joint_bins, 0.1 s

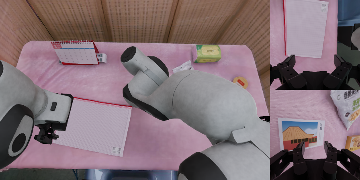R joints 14 30 9 -112 -37 122 4, 550 -122 71, -2 -49 -87, -3 -87 49, 45. L joints -1 -41 -1 -155 1 111 44, 318 247 294, -4 3 -100, -100 1 4, 85. Camera 230 -8 850, 37 2 -93, 7 -100 0

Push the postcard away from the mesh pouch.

127 133 127 133 127 129 126 135 128 128 128 128 128 128 128 135
